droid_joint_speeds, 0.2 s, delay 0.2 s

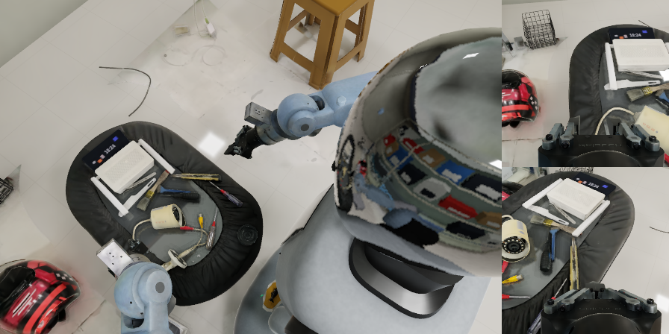R joints -50 26 -10 125 73 -41 29, 417 -173 118, 54 28 -80, 47 -88 1, 0. L joints 49 -38 4 -123 -87 41 -54, 460 195 130, 61 -10 -78, -16 -99 0, 40. Camera 78 179 1030, 25 -35 -90, -81 -58 0

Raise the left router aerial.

[1.19, 0.26, -1.12, -0.38, 0.45, 0.00, 0.17, 1.00, -0.70, -0.29, 0.56, 0.43, -0.39, -0.07, -0.30, 0.63]
